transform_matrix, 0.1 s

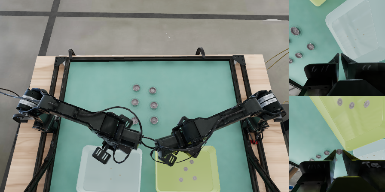R -96 -84 122, 16 19 -97, -84 54 -3, 16. L -100 141 125, 1 3 -100, -85 53 1, 5. Camera -300 12 1017, 41 1 -91, 0 -100 -1
right matrix: -0.514 -0.843 0.157 -0.096 -0.822 0.537 0.189 -0.084 -0.244 -0.032 -0.969 0.122; gripper: 0.016
left matrix: -0.528 -0.849 0.010 -0.100 -0.849 0.528 0.027 0.141 -0.028 0.006 -1.000 0.125; gripper: 0.005

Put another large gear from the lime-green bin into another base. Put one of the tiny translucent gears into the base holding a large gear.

right matrix: -0.515 -0.843 0.157 -0.096 -0.821 0.538 0.190 -0.084 -0.245 -0.031 -0.969 0.122; gripper: 0.011
left matrix: -0.525 -0.851 0.010 -0.097 -0.851 0.525 0.022 0.136 -0.024 0.003 -1.000 0.124; gripper: 0.000
